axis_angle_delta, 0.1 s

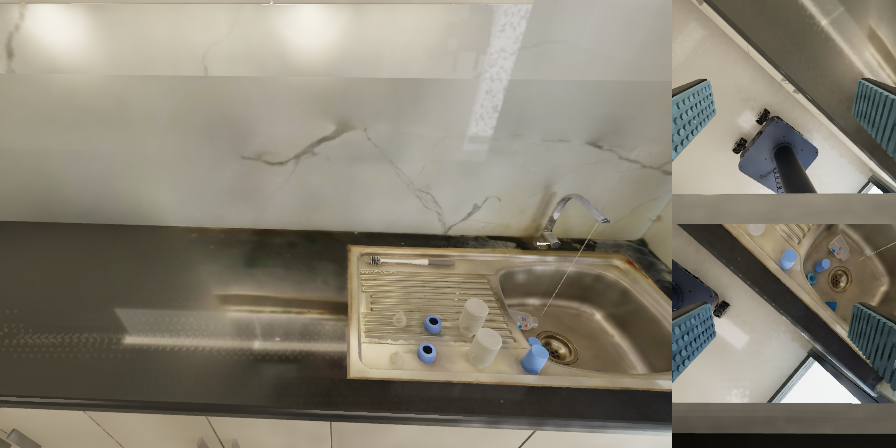R 346 -495 404, 29 3 -96, 61 -77 17, 84. L 349 502 399, 28 0 -96, 64 -75 18, 84. Base. Head 0 37. Camera 103 2 724, 80 0 -61, 0 -100 0

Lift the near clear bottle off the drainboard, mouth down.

right position: 0.0 0.0 0.0; rotation: 0.14 -0.99 -0.07 0.1
left position: 0.0 0.0 0.0; rotation: 0.99 -0.15 -0.01 0.1
base: 1.0 0.3 0.0
